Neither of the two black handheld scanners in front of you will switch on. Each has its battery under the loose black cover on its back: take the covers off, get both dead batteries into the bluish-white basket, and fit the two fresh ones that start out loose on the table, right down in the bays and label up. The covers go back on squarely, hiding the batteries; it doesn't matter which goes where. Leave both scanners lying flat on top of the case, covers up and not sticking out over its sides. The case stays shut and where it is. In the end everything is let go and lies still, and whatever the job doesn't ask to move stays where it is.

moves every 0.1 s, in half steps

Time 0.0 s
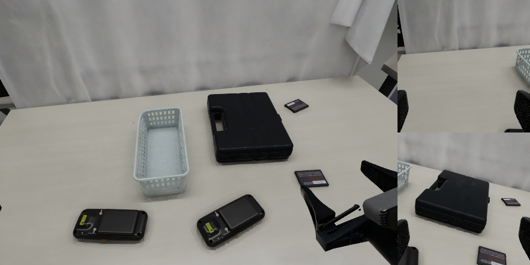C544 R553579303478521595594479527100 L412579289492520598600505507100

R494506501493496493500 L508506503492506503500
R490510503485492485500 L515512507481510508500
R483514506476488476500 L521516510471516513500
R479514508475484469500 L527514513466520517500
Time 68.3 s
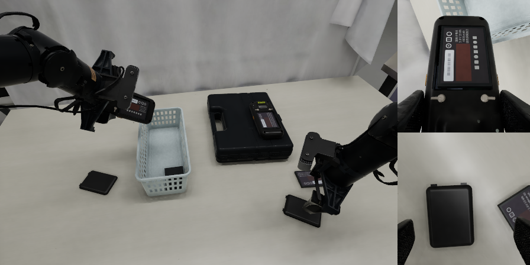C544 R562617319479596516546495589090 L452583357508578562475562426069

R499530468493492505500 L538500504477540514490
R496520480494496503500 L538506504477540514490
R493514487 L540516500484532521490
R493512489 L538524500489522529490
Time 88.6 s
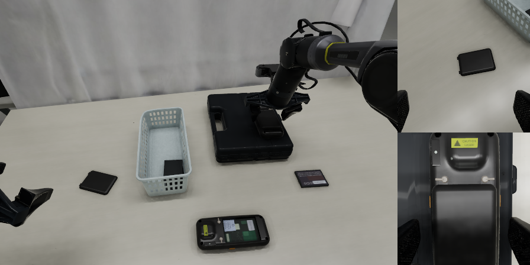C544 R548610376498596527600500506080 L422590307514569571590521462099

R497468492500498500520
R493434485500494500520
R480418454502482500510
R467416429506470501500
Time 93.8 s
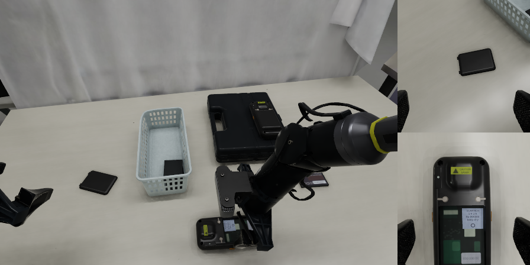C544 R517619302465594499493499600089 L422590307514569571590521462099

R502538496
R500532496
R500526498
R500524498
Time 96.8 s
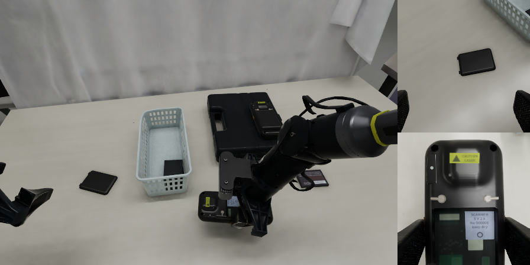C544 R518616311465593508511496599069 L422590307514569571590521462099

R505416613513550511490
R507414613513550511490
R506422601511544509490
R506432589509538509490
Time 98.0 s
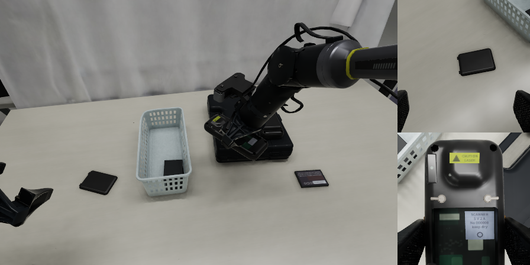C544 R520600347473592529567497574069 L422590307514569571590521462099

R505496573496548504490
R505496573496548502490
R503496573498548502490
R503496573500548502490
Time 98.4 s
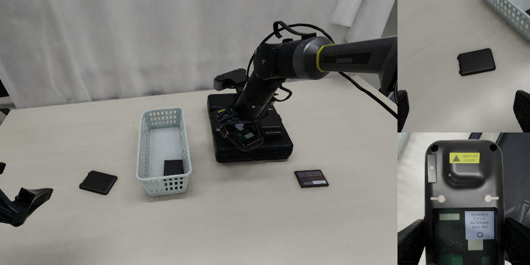C544 R522604357482594529585500553069 L422590307514569571590521462099

R503496571504548502490
R501496572504546502490
R501496572506544505490
R500496568508540505490
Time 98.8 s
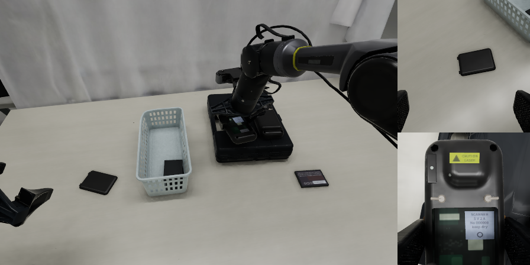C544 R523608369492595531597500526069 L422590307514569571590521462099

R499490550508528503490
R498490542510522503490
R496490538510518503490
R494490538510516503490
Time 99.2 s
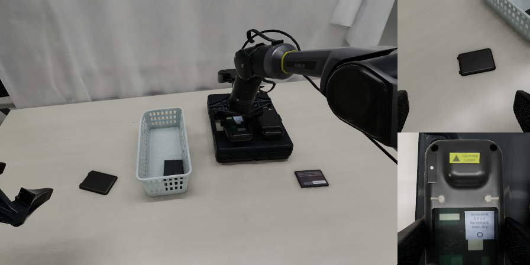C544 R524611373496595532599499514069 L422590307514569571590521462099

R495488536510514503490
R495486528510508503490
R494486522510504503490
R494488518510502503490
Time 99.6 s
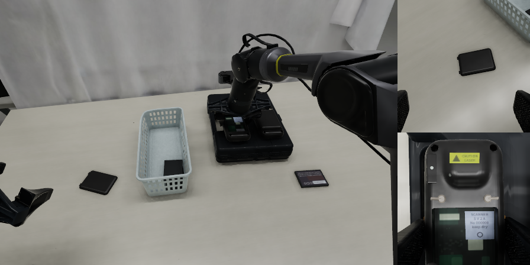C544 R524614376499595532600499507069 L422590307514569571590521462099

R492492519510500503490
R492496517510500503490
R493494515508500503490
R495494512506500503490
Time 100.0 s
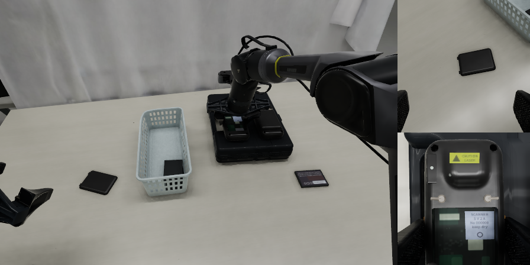C544 R524614377499594534600499507069 L422590307514569571590521462099

R495492510506498503490
R495492508506498503490
R495492508506498503490
R495492508
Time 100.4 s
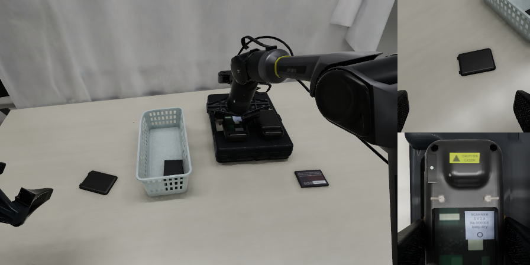C544 R524614377498594535600499507069 L422590307514569571590521462099

R495492506
R495492506
R495492506
R498494504
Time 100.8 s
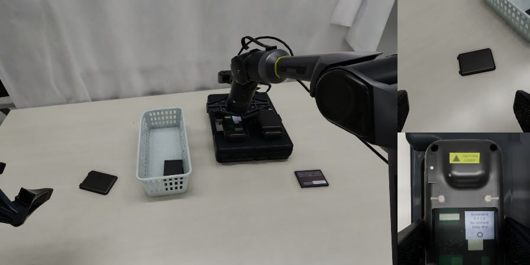C544 R524614378498594535600500507069 L422590307514569571590521462099

R498494504
R498494504
R498496502
R498496502
R500496502
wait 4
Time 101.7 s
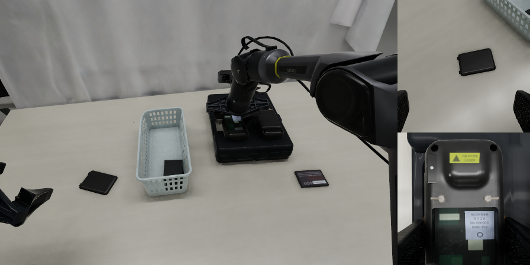C544 R523614378498593536600500507069 L422590307514569571590521462099

R500498500500500500522
R500498500500500500522
R500498500500500500515
hold
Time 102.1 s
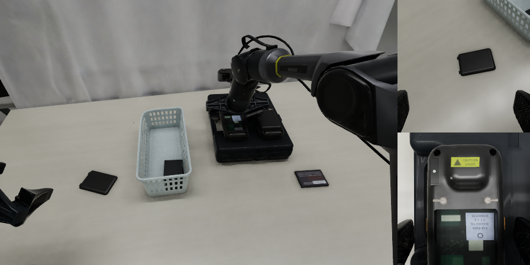C544 R523613379497593537600500507090 L422590307514569571590521462099

R500504496
R500504498
R500502498
R502502498
R502502498
R503474494
R503444490496500498500
R531420473498514500476
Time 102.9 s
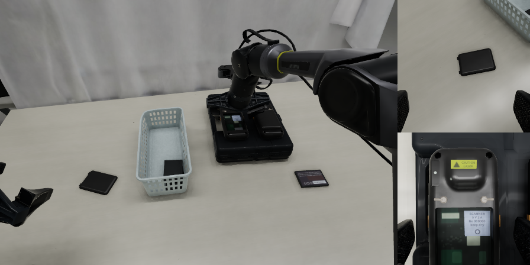C544 R524609378498593537600499507085 L422590307514569571590521462099

R554410457500528504476
R569424446501538506487
R580444441499542506500
R577466447500538504500
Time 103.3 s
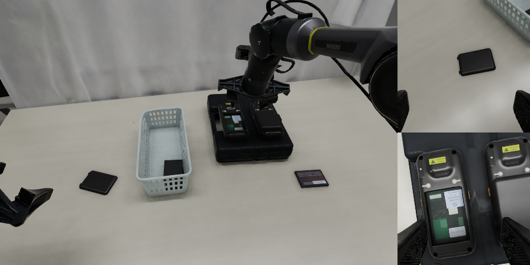C544 R530595372500592539600504492066 L422590307514569571590521462099

R569476452498536504500
R562484456500534504500
R560490456500536504500
R562496456498538504500
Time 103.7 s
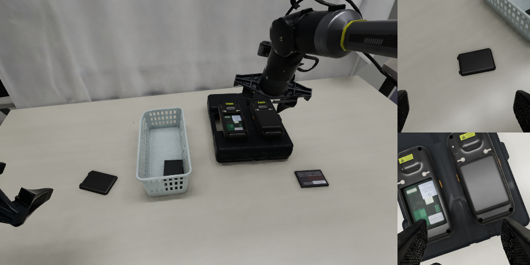C544 R540590364504592539596508472066 L422590307514569571590521462099

R562502458498542504500
R562510458498544504500
R564516456498546504500
R562524458496548504500
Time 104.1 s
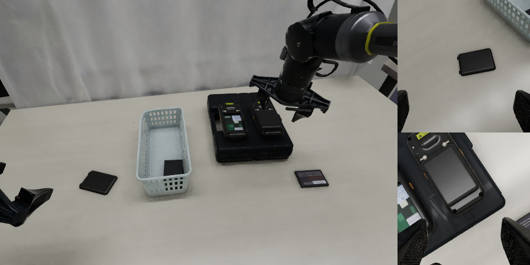C544 R549591357510593537586510450066 L422590307514569571590521462099

R560528459496548504500
R558532461496548504500
R558534461496548502500
R556536463498550502500
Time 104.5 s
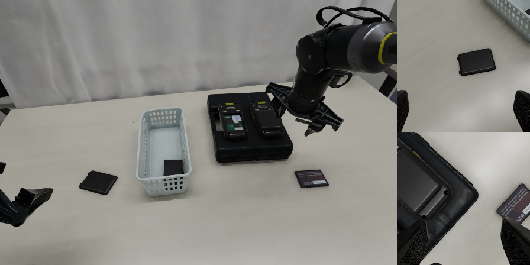C544 R556594352516594531572511432066 L422590307514569571590521462099

R556538463498550500500
R552542465496548500500
R549546467496548500500
R545550468494546497500
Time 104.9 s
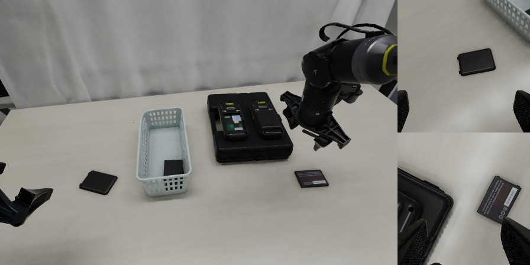C544 R564600346523594524549510413066 L422590307514569571590521462099

R545558470492546497500
R541566472490544495500
R537566473490540495500
R528550481492528495500
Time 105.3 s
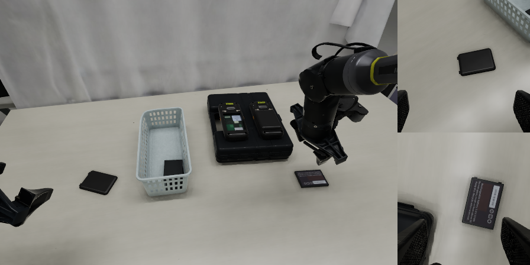C544 R568608342529595515528507404066 L422590307514569571590521462099

R524546482494524495500
R522544484494522495500
R522544484492520495500
R520540484492518495500
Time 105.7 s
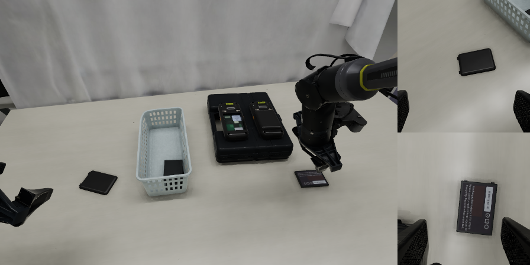C544 R570614341531595510517505402066 L422590307514569571590521462099

R517534486494514495500
R515530485494512495500
R515530485494512495500
R515530485492512495500
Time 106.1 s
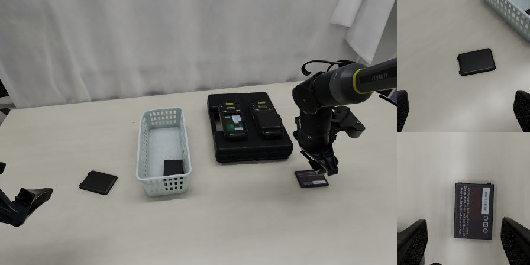C544 R571617340533594507511503401066 L422590307514569571590521462099

R515530485492510495500
R515524487494508495500
R513516491496504498500
R513512491
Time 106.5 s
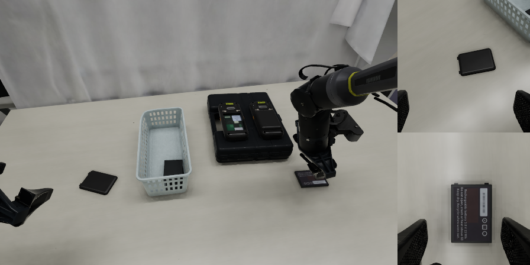C544 R572619340533594505508503400066 L422590307514569571590521462099

R511510491
R511512491
R509512491
R509510491
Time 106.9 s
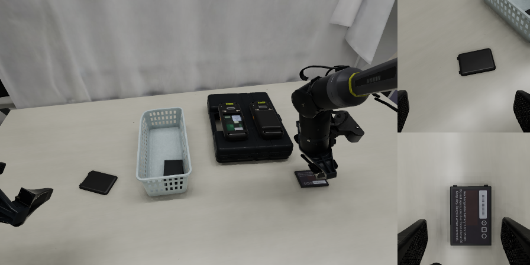C544 R572619340533594504508502400066 L422590307514569571590521462099

R505506492
R502504496
hold
hold
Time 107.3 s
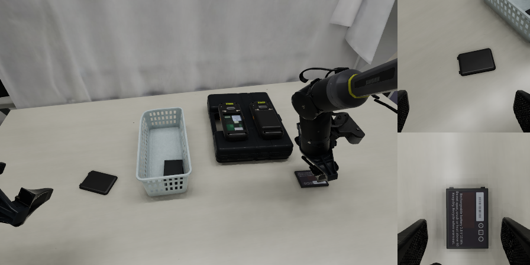C544 R573620339534594504508501400066 L422590307514569571590521462099

hold
R502512498
R502526496
R504534496
R502534498
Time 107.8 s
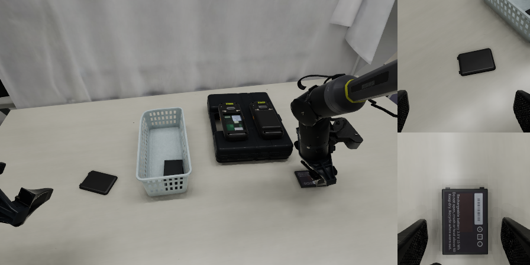C544 R573624338534594503508501400066 L422590307514569571590521462099

R502528500
R502522500502502500500
R502514500
R500512500
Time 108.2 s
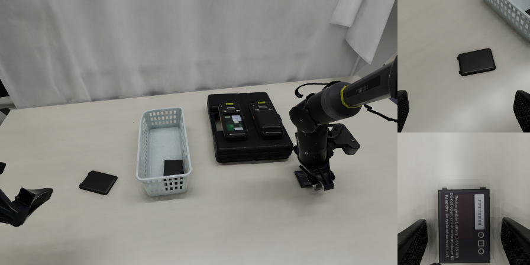C544 R574628338534594504507501400066 L422590307514569571590521462099

R500514500
R500516500
R500516500
R500510500
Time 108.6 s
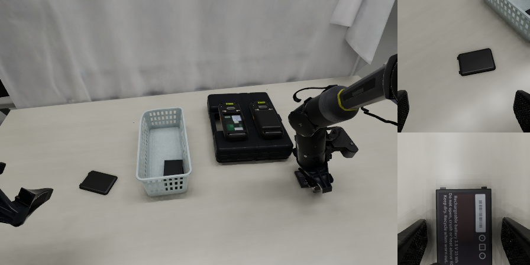C544 R574630338534594504507501400066 L422590307514569571590521462099

R500506500
hold
hold
hold
hold
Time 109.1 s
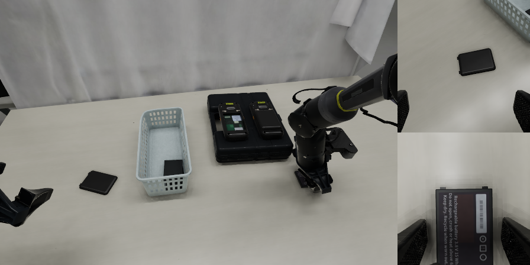C544 R574631338534594504507502400066 L422590307514569571590521462099

R500500500500500500477
R500500500500500500477
R500500500500500500488
R500500500500500500494
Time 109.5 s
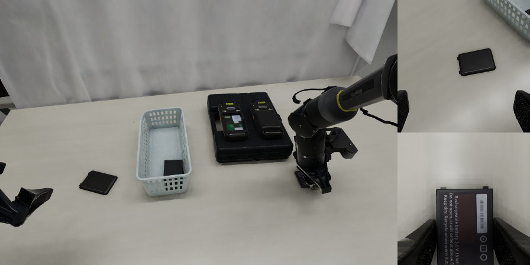C544 R574630338534594504507502400050 L422590307514569571590521462099

R500500500500500500494
R500500500500500500494
R500500500500500500504
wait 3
R494468501500496500500
R489438505502492500500
R474408516508478503500
R459392528514468505500
R446394539516458505500
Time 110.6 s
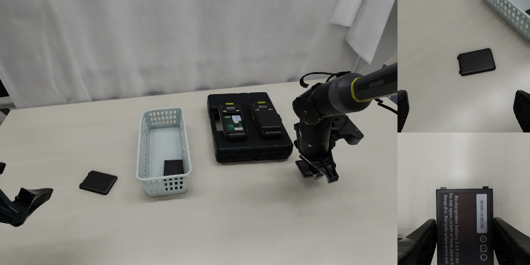C544 R571619340532594512518506402050 L422590307514569571590521462099

R442398541516454505500
R440414539510452503500
R440424539506452503500
R442442537502452502500
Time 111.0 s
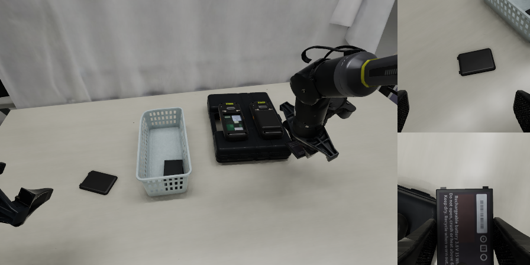C544 R564608346527594523539511409050 L422590307514569571590521462099

R442454537500452500500
R442464535496452500500
R442472535494450499500
R442480535494450497500
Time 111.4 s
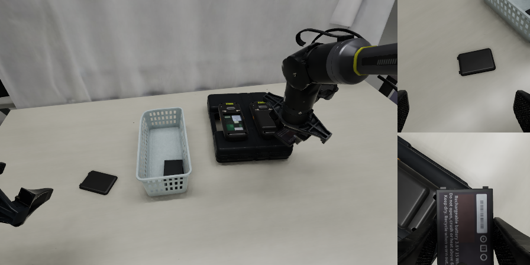C544 R555603353520594528564509424050 L422590307514569571590521462099

R440484535494450497500
R440482535494450497500
R440482535494450499500
R440480535496450500500
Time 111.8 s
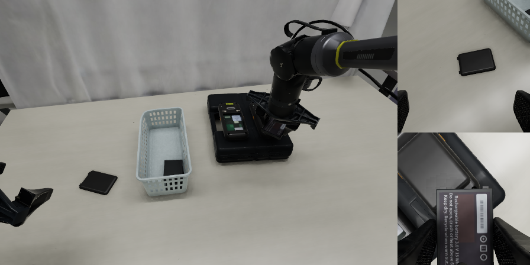C544 R547602358514595529582505443050 L422590307514569571590521462099

R440480535496450500500
R438482534498448500500
R438482534498448500500
R438488534498448498500
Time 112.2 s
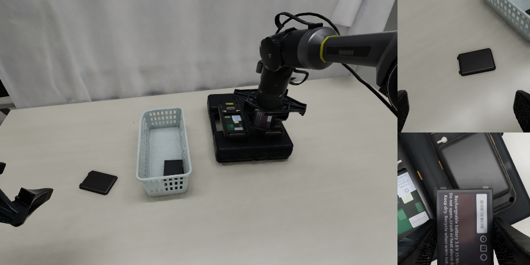C544 R540601364508595529595502468050 L422590307514569571590521462099

R439492532498450498500
R454492522498464500500
R458496518498470502500
R462498519500474502500
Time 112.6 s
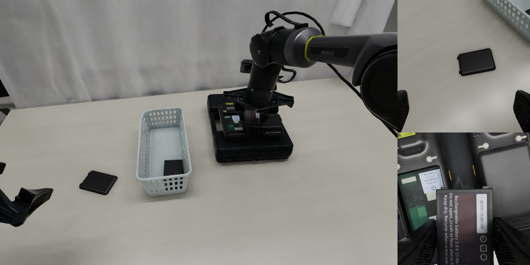C544 R534603367504596528599500487050 L422590307514569571590521462099

R462498519500474502500
R464496517500476502500
R467494513500480502500
R469492511500482502500
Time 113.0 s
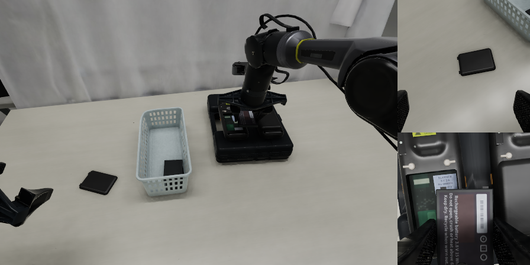C544 R531605370502596526600499498050 L422590307514569571590521462099

R471492511502484502500
R471492511502484502500
R471492509502486502500
R475490508502488504500
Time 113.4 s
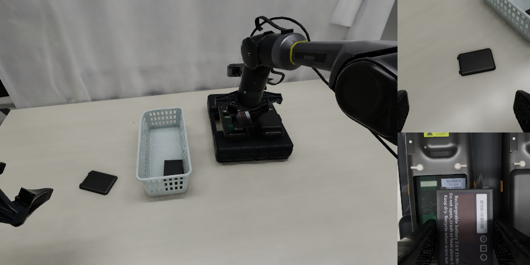C544 R529607371501597526600498504050 L422590307514569571590521462099

R478486504502492504500
R482484502502496504500
R484482502
R484482502
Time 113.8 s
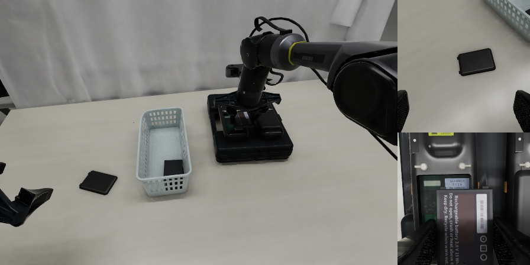C544 R529607371500597525600498506050 L422590307514569571590521462099

R484484502
R486486503
R490490501
R496492502
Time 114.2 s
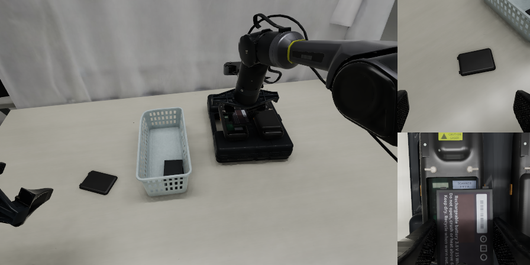C544 R527606371499597526600499507050 L422590307514569571590521462099

R498494500
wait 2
R495504506
R489510509
R487512511
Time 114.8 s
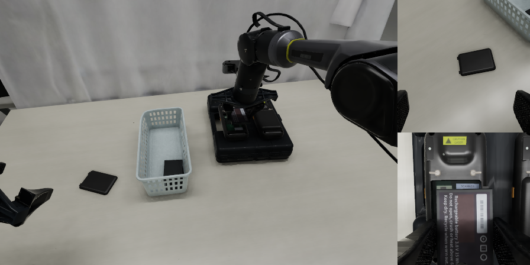C544 R526605372498596527600500507050 L422590307514569571590521462099

R487520509
R489522509
R491520507
R495516506
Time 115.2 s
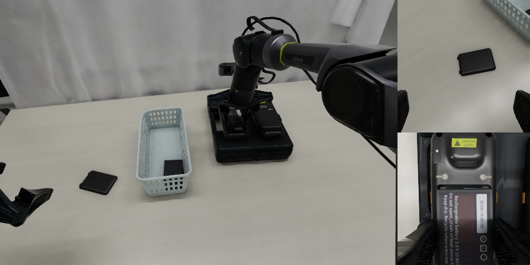C544 R524607373498596526600500508050 L422590307514569571590521462099

R498514504
R500514504
R499514506
R499514506
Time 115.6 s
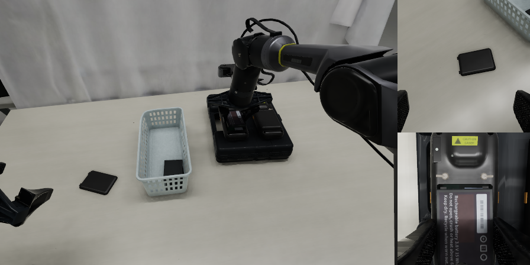C544 R524608373499597526600499508050 L422590307514569571590521462099

R499514506
R499510506
R497508506
R497508506
R499508506
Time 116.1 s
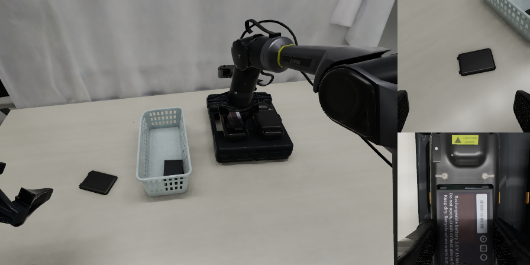C544 R524609373498597526600500508050 L422590307514569571590521462099

R499508506
R500506504
R502504502
hold
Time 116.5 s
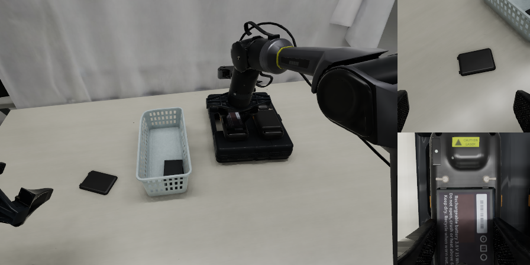C544 R523610374498597526600500507050 L422590307514569571590521462099

hold
hold
R500500500502500500517
R500500500502500500517
R502500498500500500510
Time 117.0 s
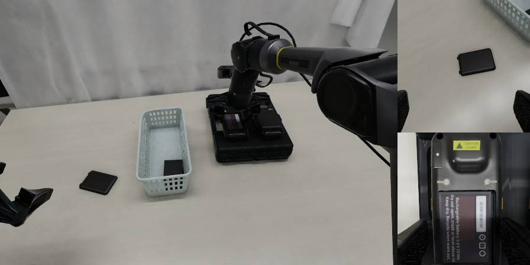C544 R523610374498596527600500507065 L422590307514569571590521462099

R502500496
R502500496
R502500496
R502500496
R502500496
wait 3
R494468495500498500518
R489438493500496500518
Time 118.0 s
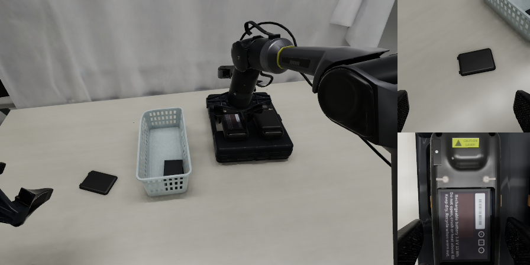C544 R523608374498596526600500507078 L422590307514569571590521462099

R454416482508484505509
R416408470515470509500
R399418464519464512500
R399432462517464514500
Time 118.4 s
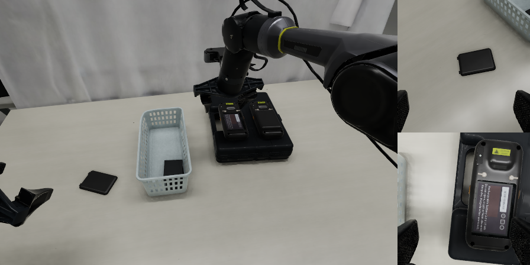C544 R515596369493595531598501519083 L422590307514569571590521462099

R414454470513470511500
R426464475511474511500
R436472480511478509500
R436476480511478511500
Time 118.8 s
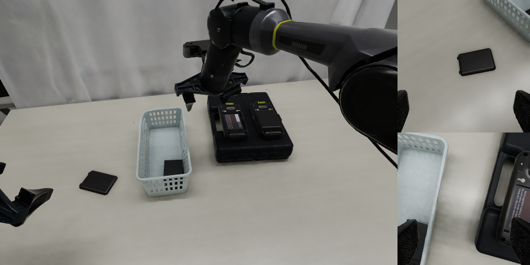C544 R502588363483592535594504535083 L422590307514569571590521462099

R434480480509476511500
R430484477509474511500
R428490477509474509500
R428496479509474509500
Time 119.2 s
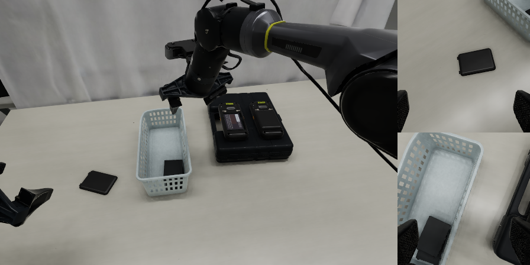C544 R492587359476590535588505548083 L422590307514569571590521462099

R430500479507474509500
R430504479507474509500
R432512477505474507500
R430520479505474507500
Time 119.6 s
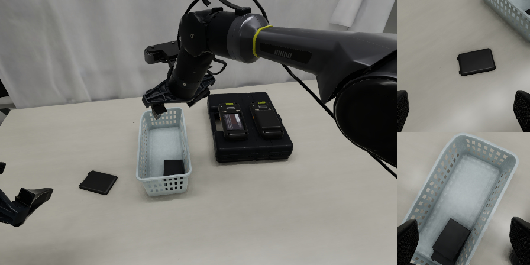C544 R482587355468589534580506560083 L422590307514569571590521462099

R432526477503474506500
R432528479505474507500
R432526479505476507500
R432526479505476507500
